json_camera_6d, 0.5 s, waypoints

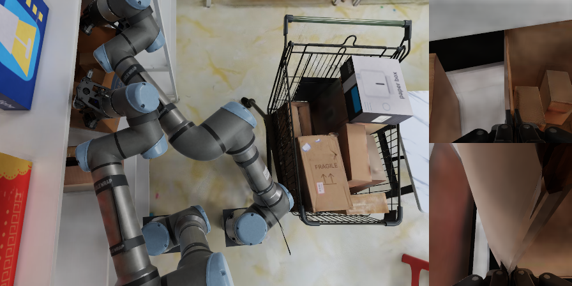R -476 -418 900, -84 2 55, -16 95 -28, 5. L -415 -101 815, -79 4 61, 16 -95 27, 5. Camera 1863, 5 -26 -96
{"right": {"position": [-0.476, -0.418, 0.900], "rotation": [0.522, 0.318, 0.791, -0.161, 0.948, -0.276], "gripper": 0.005}, "left": {"position": [-0.415, -0.101, 0.815], "rotation": [-0.586, -0.317, -0.746, 0.165, -0.948, 0.273], "gripper": 0.005}}

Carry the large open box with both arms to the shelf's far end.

{"right": {"position": [-0.480, -0.418, 0.908], "rotation": [0.523, 0.317, 0.791, -0.158, 0.948, -0.275], "gripper": 0.000}, "left": {"position": [-0.416, -0.098, 0.820], "rotation": [-0.587, -0.317, -0.745, 0.155, -0.947, 0.281], "gripper": 0.000}}
